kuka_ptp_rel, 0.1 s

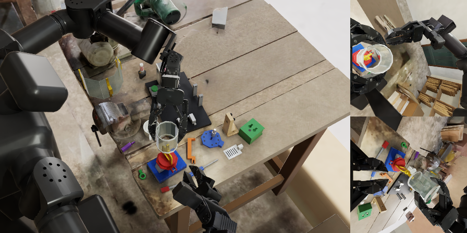R joints -62 -84 85 -93 -27 -45 43, 390 -243 140, 20 84 -51, 83 14 55, 19. L joints -89 22 -84 -91 49 24 -67, 358 -145 224, -46 -62 -63, -81 59 2, 68. Camera 103 -640 1211, 27 47 -84, 87 -49 0

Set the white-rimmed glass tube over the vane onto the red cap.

R: GRIP(19.6)
L: PTP_REL {A1 0.13, A2 -0.39, A3 -0.09, A4 0.92, A5 0.00, A6 -0.14, A7 -0.57}
L: GRIP(27.6)
